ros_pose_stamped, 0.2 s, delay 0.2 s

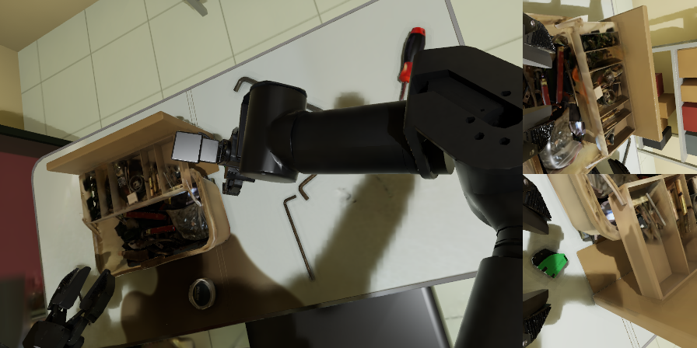R 439 40 53, 25 56 -79, 91 -41 0, 64. L 271 324 195, 78 -24 -57, -29 -96 0, 45. Camera 230 -273 727, 22 34 -92, -23 -89 -38
right_pose: {position: {x: 0.4388, y: 0.0395, z: 0.0529}, orientation: {x: -0.794, y: -0.515, z: -0.271, w: 0.174}}
right_gripper: {position: 0.0643}
left_pose: {position: {x: 0.2710, y: 0.3237, z: 0.1947}, orientation: {x: 0.877, y: -0.130, z: 0.457, w: 0.070}}
left_gripper: {position: 0.0445}

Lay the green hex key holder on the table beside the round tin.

right_pose: {position: {x: 0.4432, y: 0.0419, z: 0.0491}, orientation: {x: -0.795, y: -0.514, z: -0.272, w: 0.172}}
right_gripper: {position: 0.0637}
left_pose: {position: {x: 0.2710, y: 0.3236, z: 0.1947}, orientation: {x: 0.877, y: -0.130, z: 0.458, w: 0.071}}
left_gripper: {position: 0.0457}
